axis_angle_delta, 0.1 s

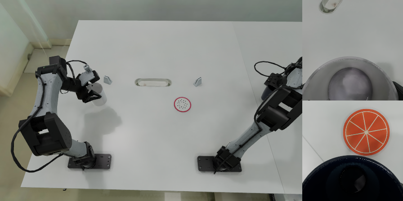R 363 -628 127, 32 -24 -91, -62 -79 -1, 86. L 289 282 199, 30 -56 -77, -87 -49 2, 80. Camera -165 7 899, 50 2 -87, 2 -100 0

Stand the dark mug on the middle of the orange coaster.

right position: 0.1 -2.2 1.5; rotation: -0.43 -0.42 -0.80 4.5; gripper: 7.9
left position: 0.0 0.0 0.0; gripper: 7.3
